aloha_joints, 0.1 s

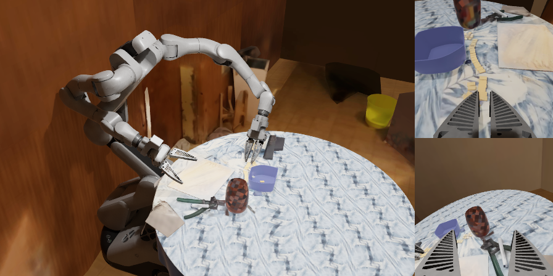R joints -126 17 9 -164 16 -23 12, 335 -264 189, 92 -1 -38, -13 -95 -29, 119. L joints -35 40 132 -60 -59 -22 -55, 517 117 18, -8 -65 -76, -99 11 1, 22. Camera 855 -1468 1255, -28 78 -56, 94 34 0
[-0.607, 0.706, 2.309, -1.040, -1.037, -0.376, -0.953, 0.19, -2.205, 0.292, 0.149, -2.869, 0.287, -0.409, 0.210, 0.99]

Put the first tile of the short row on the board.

[-0.607, 0.708, 2.309, -1.042, -1.037, -0.376, -0.951, 0.14, -2.205, 0.292, 0.149, -2.869, 0.287, -0.409, 0.210, 0.99]
